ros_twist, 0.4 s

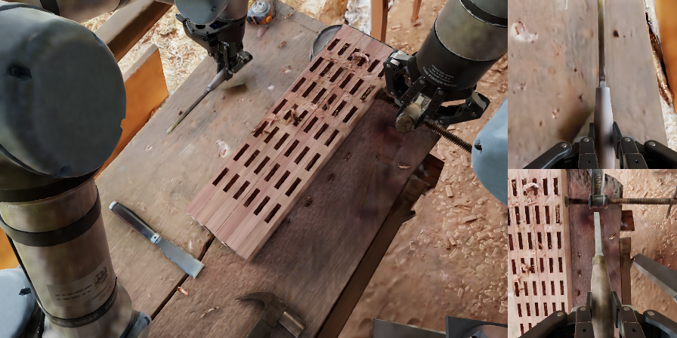R 347 -166 273, -3 3 -100, -52 -85 -1, 26. L 560 181 32, -22 14 -96, 55 84 0, 23. Camera 68 -1 751, 33 10 -94, 13 -99 -6

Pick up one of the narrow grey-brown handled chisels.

right_twist: {linear: {x: -0.013, y: 0.018, z: -0.053}, angular: {x: -0.13, y: -0.06, z: 0.00}}
right_gripper: {position: 0.000}
left_twist: {linear: {x: 0.002, y: 0.000, z: -0.001}, angular: {x: 0.00, y: 0.00, z: 0.00}}
left_gripper: {position: 0.000}
